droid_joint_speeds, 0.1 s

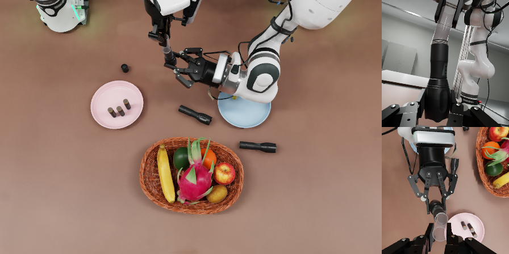R joints 33 7 22 -96 -6 103 -16, 362 -50 369, 5 -2 -100, 95 -30 6, 23. L joints -18 37 -20 -121 -110 94 147, 349 -47 243, -23 -93 27, -94 29 20, 38. Camera 856 33 1050, -33 -2 -94, 0 100 -2

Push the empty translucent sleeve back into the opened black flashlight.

[0.00, -0.01, 0.02, -0.01, 0.00, -0.01, 0.02, 1.00, 0.00, 0.00, 0.00, 0.00, 0.00, 0.01, 0.00, 1.00]
